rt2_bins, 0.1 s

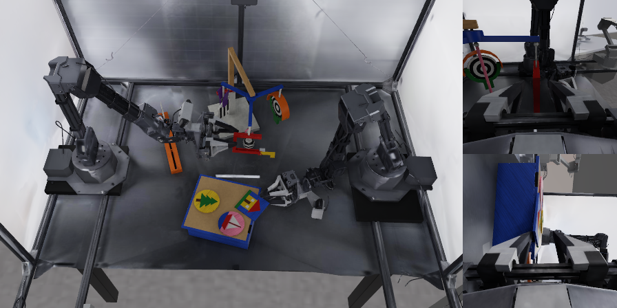R -128 -81 92, -37 92 -8, -5 7 100, 35. L -1 15 226, -5 -100 -1, -100 5 0, 40. Camera -742 4 1206, 57 1 -82, 3 -100 0

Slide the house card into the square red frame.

0 128 128 128 128 127 128 104 128 128 128 128 128 128 74
